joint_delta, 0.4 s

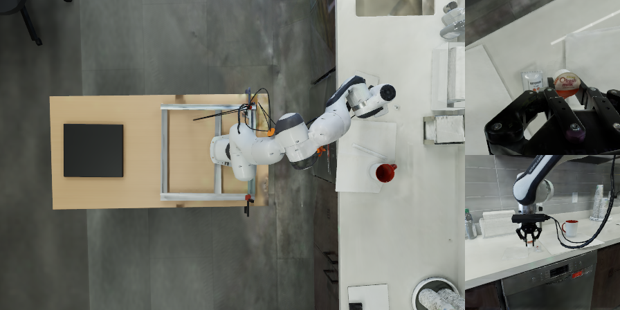R joints 7 22 17 -108 -10 132 53, 581 255 48, 1 1 -100, 39 92 1, 32. Camera -43 43 2008, 0 -3 -100, 100 2 0

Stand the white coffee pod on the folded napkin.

R546576501614477448519468
